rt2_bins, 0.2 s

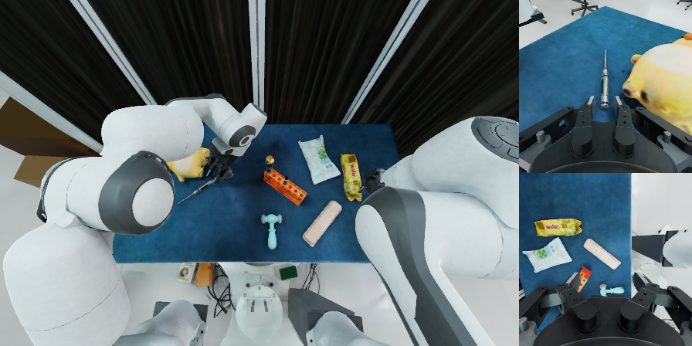R 333 -246 314, 1 0 -100, -100 1 -1, 85. L 505 208 38, -47 53 -70, 75 66 0, 31. Camera 193 5 829, 39 2 -92, 6 -100 0

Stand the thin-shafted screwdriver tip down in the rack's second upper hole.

0 128 128 128 128 128 128 0 125 131 125 128 128 128 162
